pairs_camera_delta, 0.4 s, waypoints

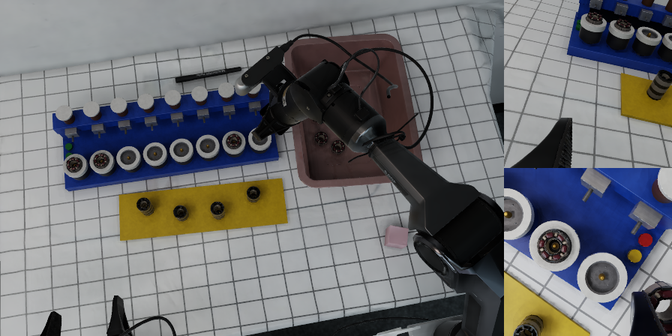R 43 -95 884, -22 5 97, 72 -66 20, 25. L -257 224 778, -12 -77 63, 96 -26 -14, 100. Camera 953, 0 -30 -95

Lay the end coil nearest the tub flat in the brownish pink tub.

R: position x=+119 y=-43 z=+21 rotation rx=-0.6 ry=+1.8 rz=+0.5 grip=-11 | L: position x=+0 y=+0 z=+0 grip=+1
